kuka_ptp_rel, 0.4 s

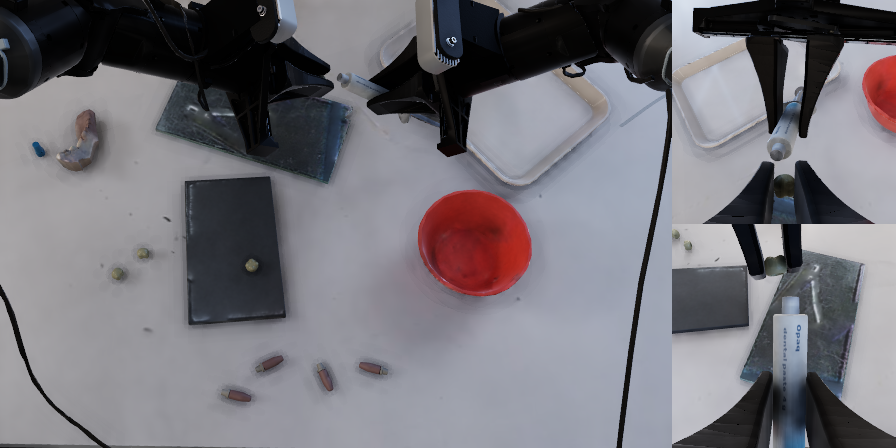R joints 0 122 -84 59 65 -116, 408 -68 114, 2 77 -63, 100 0 4, 16. L joints -23 113 -75 -75 47 115, 397 0 150, 22 -79 -57, -98 -17 -13, 11. Camera 4 8 704, 41 -5 -91, 2 -100 6

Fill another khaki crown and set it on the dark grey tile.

R: GRIP(0.0)
L: PTP_REL {A1 -0.01, A2 0.01, A3 0.05, A4 -0.10, A5 -0.03, A6 0.15}
L: GRIP(3.8)
